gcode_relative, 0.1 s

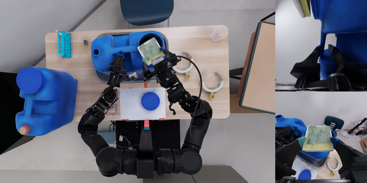R 438 -30 454, 82 41 -39, 48 -87 9, 72. L 460 104 394, 96 -27 -2, -3 -2 -100, 16. Camera 304 0 1214, -2 5 -100, -3 -100 -4

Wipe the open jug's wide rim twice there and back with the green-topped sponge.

T1 G91 G1 X-0.1 Y-5.5 Z-0.3 A0.0 B-0.2 C0.0 S31.1
T2 G91 G1 X0.0 Y0.0 Z0.0 A0.0 B0.0 C0.0 S0.0
